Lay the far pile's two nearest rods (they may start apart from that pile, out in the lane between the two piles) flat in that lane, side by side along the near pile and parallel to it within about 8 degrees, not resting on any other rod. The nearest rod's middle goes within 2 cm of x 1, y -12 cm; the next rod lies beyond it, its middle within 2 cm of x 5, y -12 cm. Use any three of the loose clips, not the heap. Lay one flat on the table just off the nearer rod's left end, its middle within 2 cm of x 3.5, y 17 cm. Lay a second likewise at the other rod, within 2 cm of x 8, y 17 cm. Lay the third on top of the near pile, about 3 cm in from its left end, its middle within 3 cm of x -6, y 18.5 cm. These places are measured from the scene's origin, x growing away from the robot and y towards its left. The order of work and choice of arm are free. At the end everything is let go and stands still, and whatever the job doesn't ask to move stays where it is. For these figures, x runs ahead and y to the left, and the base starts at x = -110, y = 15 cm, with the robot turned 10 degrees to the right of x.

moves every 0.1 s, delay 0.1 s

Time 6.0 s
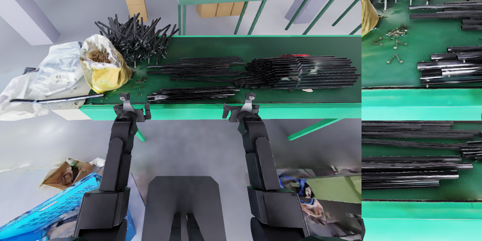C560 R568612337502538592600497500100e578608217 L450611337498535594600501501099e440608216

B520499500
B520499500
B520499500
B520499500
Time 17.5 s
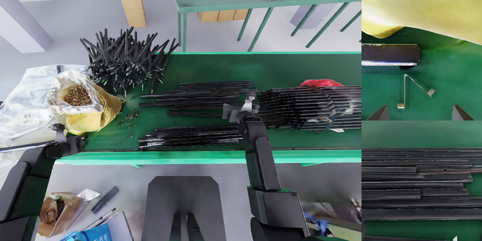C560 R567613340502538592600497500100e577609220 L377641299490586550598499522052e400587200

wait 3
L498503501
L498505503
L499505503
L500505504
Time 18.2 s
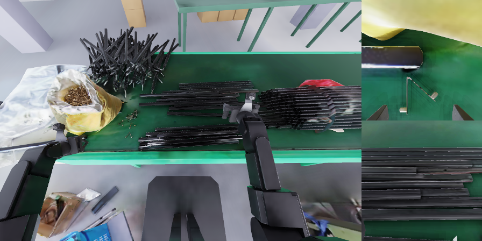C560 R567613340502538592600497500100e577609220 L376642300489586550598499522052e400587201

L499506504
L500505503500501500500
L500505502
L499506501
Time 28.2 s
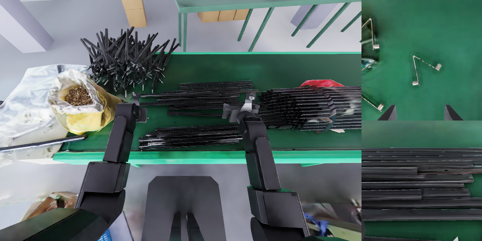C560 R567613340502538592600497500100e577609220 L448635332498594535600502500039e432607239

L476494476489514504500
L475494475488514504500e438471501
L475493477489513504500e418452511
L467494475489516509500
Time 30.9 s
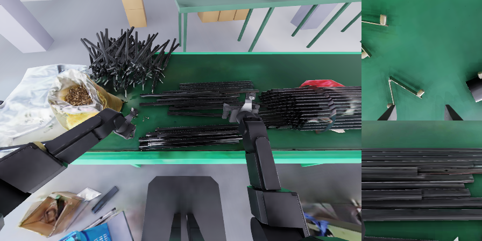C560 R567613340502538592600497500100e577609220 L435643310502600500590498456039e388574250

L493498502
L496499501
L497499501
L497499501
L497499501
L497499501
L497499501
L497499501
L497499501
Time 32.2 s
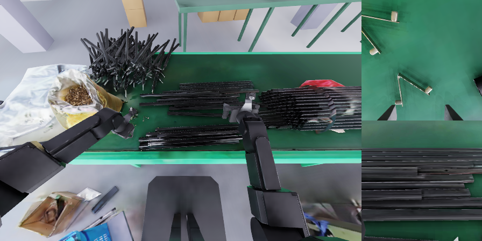C560 R567613340502538592600497500100e577609220 L433642311500600500590500457039e387573250

hold
L499502500500499500513
L498505500500498500513
L498506499499498500507
L500508498e499496505
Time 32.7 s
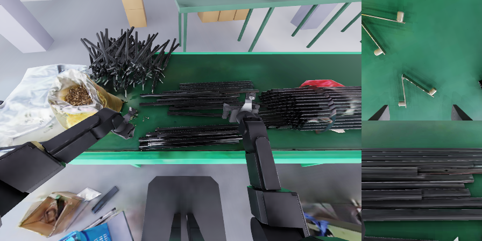C560 R567613340502538592600497500100e577609220 L432643311500600500591500458050e387573250

L502509498500498499500e499495506
L501507497
L500507496
L501508497
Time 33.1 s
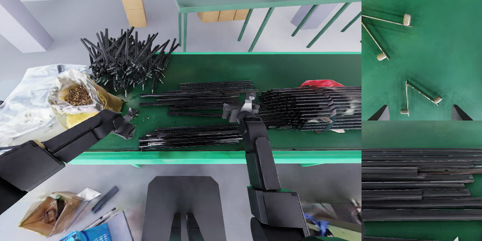C560 R567613340502538592600497500100e577609220 L432645312500600501592500460050e387572252

L502508496
L504509496e501498506
L505509496e501497507
L502507497
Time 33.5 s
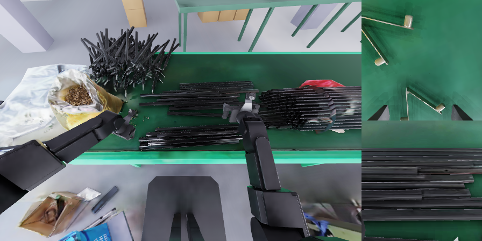C560 R567613340502538592600497500100e577609220 L432648311501600501592500460050e387571252

L500506497
L500507498
L500500500
L500500500500500500500
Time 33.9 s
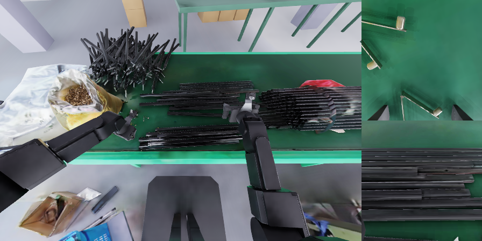C560 R567613340502538592600497500100e577609220 L432648311501600501591500460051e387571253

hold
L501501498
L501501498
L501499498499500500460
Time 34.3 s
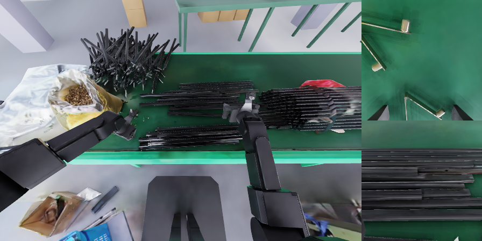C560 R567613340502538592600497500100e577609220 L432648312500600502592500460051e387571254

L501498498500500500460
L502498498500501500463
L503499498500501499473
L504499498500501499473
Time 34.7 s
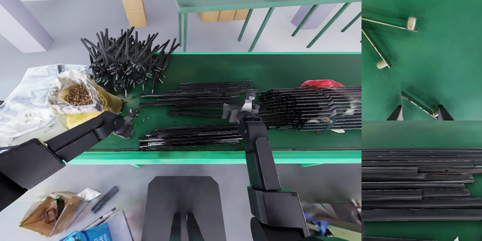C560 R567613340502538592600497500100e577609220 L431648312500600502592501461028e387570254

L504499498499501499473
L506484496
L509469496
L514471498502509498490
L518482499502518497490
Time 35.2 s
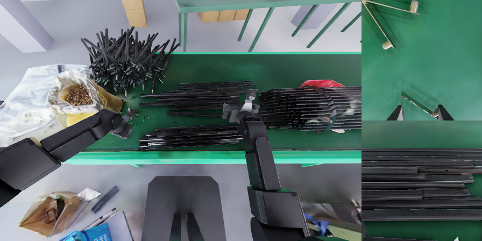C560 R567613340502538592600497500100e577609220 L431643311499600499591501459028e385568254

L517492495500520499490e497487512
L516496492500519500490e497487513
L516496492500520500490
L518498491500520499490
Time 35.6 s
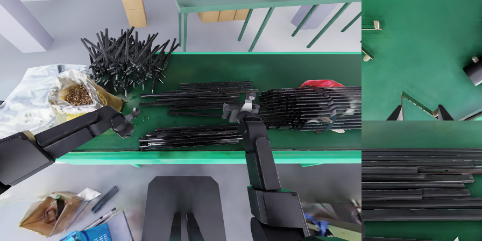C560 R567613340502538592600497500100e577609220 L435639310500600500578501438028e384564257

L518499492500520499490
L519497493500519499490
L519497494500519499490
L521498492500520499490
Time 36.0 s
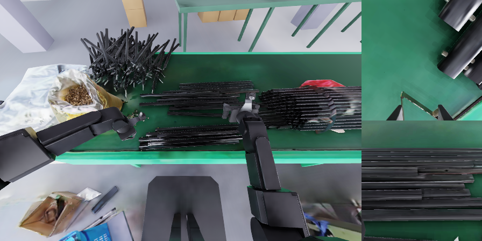C560 R567613340502538592600497500100e577609220 L439639308499600500559500419028e384562260

L520499492501520499490
L522498492500520498490e505495514
L523499492500520498490e507496516
L523498494500521498490
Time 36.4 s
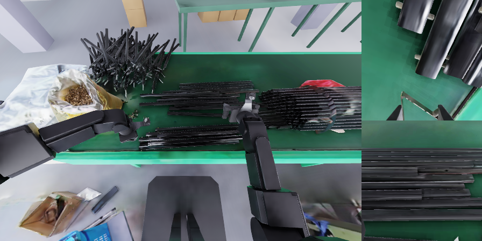C560 R567613340502538592600497500100e577609220 L442639306498600500536501407028e385560264

L522502492499521498490
L520504494500520499490
L515507496500512499490
L510509497500504499490
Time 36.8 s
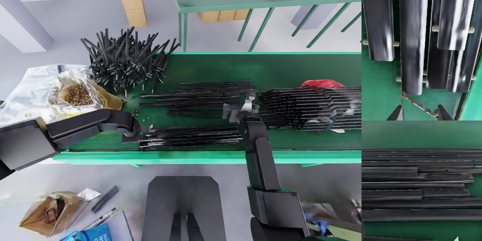C560 R567613340502538592600497500100e577609220 L448640304499600500511500401028e387560268

L506510497
L507511495
L509511494
L509512493
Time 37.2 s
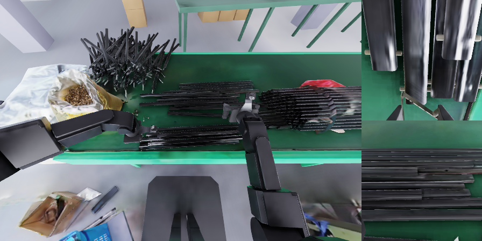C560 R567613340502538592600497500100e577609220 L449642305499600502509502400028e388561269

L508512492
L507508493
L506505493
L506504494
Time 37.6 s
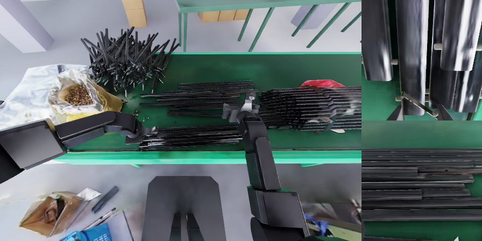C560 R567613340502538592600497500100e577609220 L449644305499600501509501400028e389562269

L506504494
L506504494
L506504494
L505504495
L503502498
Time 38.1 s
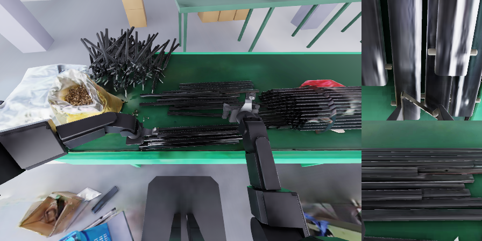C560 R567613340502538592600497500100e577609220 L450645304500600501508501400028e389562269

hold
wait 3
L501500499500501500514
L501500499500501500513
L501499500500501500512
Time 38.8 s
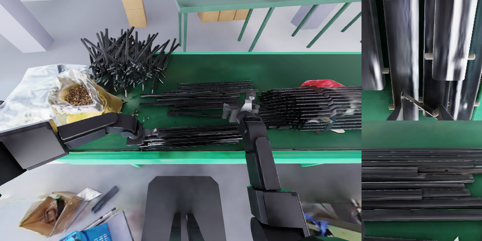C560 R567613340502538592600497500100e577609220 L451645303500600501508501400032e390563269

hold
hold
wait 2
L499483503
L497468504
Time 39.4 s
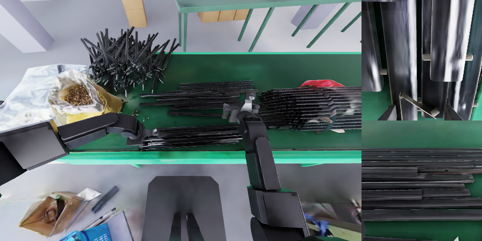C560 R567613340502538592600497500100e577609220 L450645303499600500507500400039e390562270

L495465511501507498500
L487471519502514498500
L480483523501515500500
L475492526501515501500
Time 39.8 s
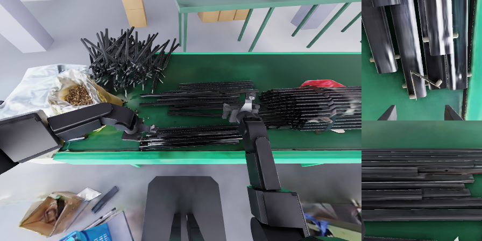C560 R567613340502538592600497500100e577609220 L450635306502600499491499400039e388557272

L472496527501515502500
L474496527501515502500
L475494527501515501500
L478494526501515500500
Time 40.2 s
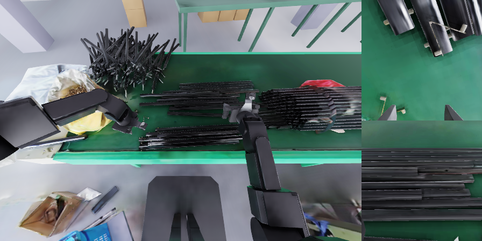C560 R567613340502538592600497500100e577609220 L439634315500600500465500407039e388551276

L484495525501515499500
L488496523500514499500
L494497513500508500500
L497505505
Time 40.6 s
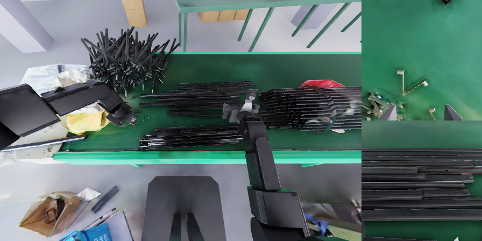C560 R567613340502538592600497500100e577609220 L432634324500600501445501417039e390547280

L500511501e504496506
L497512502e505497507
L497504502
L499502505
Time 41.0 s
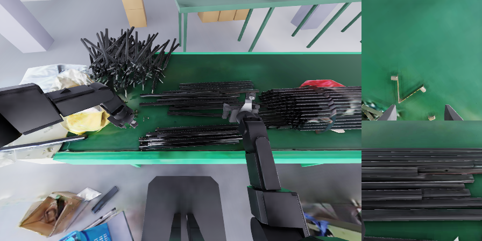C560 R567613340502538592600497500100e577609220 L432638324499600499444499417039e392547283

L500503505
L500505502
L500506501
L500507501
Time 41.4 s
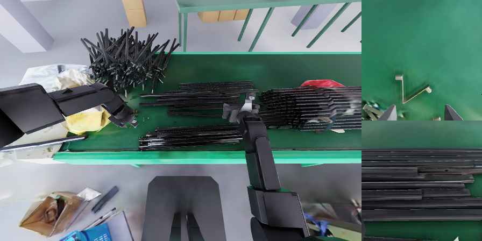C560 R567613340502538592600497500100e577609220 L432639325500600500444500417039e392547283

L500507499
L500505498
L499503498
hold
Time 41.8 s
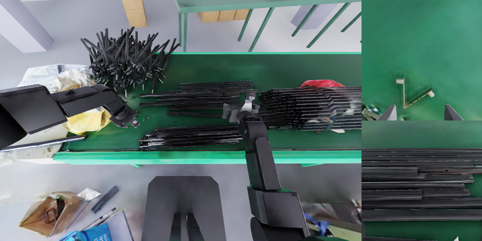C560 R567613340502538592600497500100e577609220 L432641326500600501444500417039e393548284

hold
hold
hold
L501504498500501500513
L501507497500502500513
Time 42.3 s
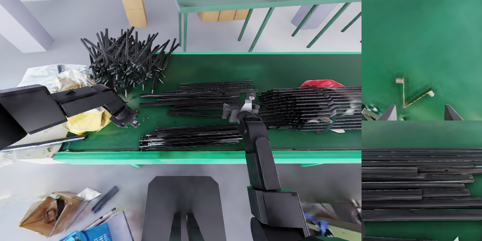C560 R567613340502538592600497500100e577609220 L432641326500600501444501417041e393548284

L502506497499501500507
L501505498
L501506499500501500500
L501506498
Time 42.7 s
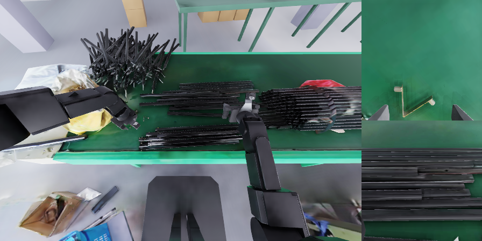C560 R567613340502538592600497500100e577609220 L432643326500600501443500418051e394549284

L501506497
L501506499
L500505499
L499505499
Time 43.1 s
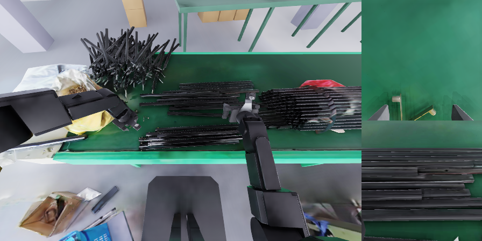C560 R567613340502538592600497500100e577609220 L433646325500600501442500419051e395550285

L500505500
L500506499
L500506499
L499505499
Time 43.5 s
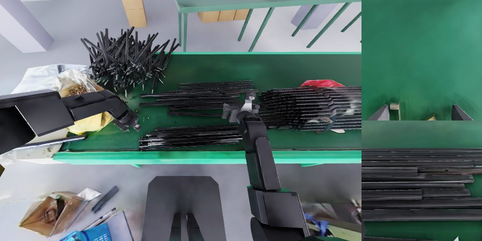C560 R567613340502538592600497500100e577609220 L433648325500600501442501419051e396551285

L500500500
hold
L501499500
L501498500
L501497500
L500497500
L501496500500500499460
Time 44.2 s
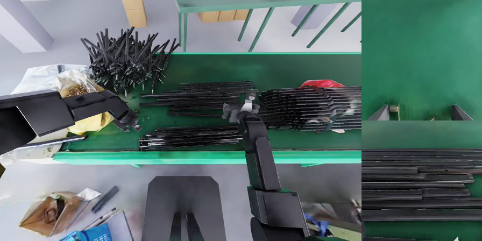C560 R567613340502538592600497500100e577609220 L433648325500600500442500419051e396551285

L501494500500500499460
L500495501500500499463
L501496500500500499473
L501496500501500499473
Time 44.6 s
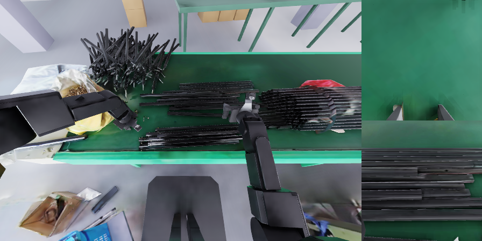C560 R567613340502538592600497500100e577609220 L433648325500600500442500419027e396551285

L500496500501500499473
L506484500
L512472500
L528475503
L535482507502500498490
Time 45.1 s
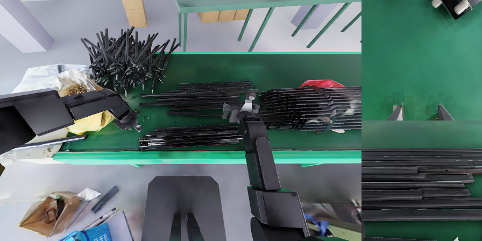C560 R567613340502538592600497500100e577609220 L435645324499600499442499419027e396551285

L535491503
L538498502501502496490
L528503498500501497490
L520503497
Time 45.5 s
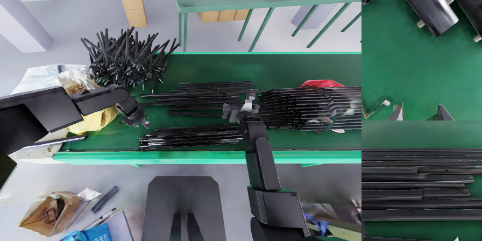C560 R567613340502538592600497500100e577609220 L446642326499600502442501419027e399553288

L517501499
L511503500
L504506500e504498504
L501507500e503497504
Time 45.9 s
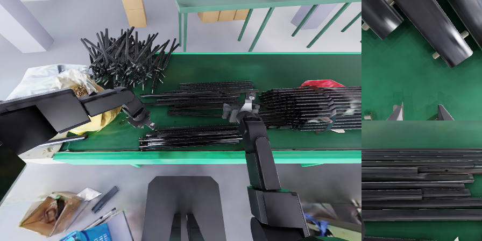C560 R567613340502538592600497500100e577609220 L451644325500600502442502419028e402556289

L500506498
L503503504
L503503504
L501503503
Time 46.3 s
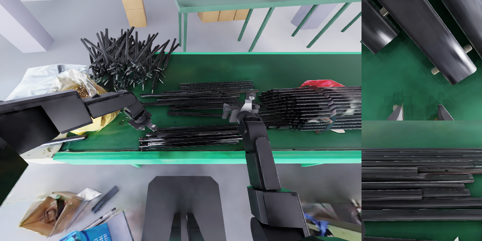C560 R567613340502538592600497500100e577609220 L452647324501600500442501419028e404556289

L499501502
L499499502
L499498502
L500498502
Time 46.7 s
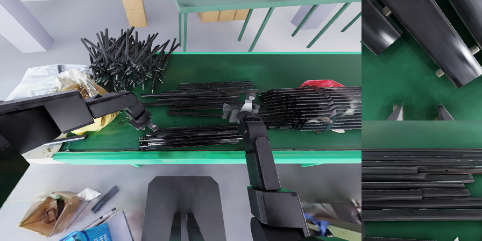C560 R567613340502538592600497500100e577609220 L452648325501600501442501419028e404557290

L500498502
L500498502
L500498502
L500498502
L500498501
hold
R496502501496494496460 L500499501500500500514
R492505502491488492460 L500499501500500500513
R494501505492487490462 L500484500500500500512
R493497508493487491482 L500469499
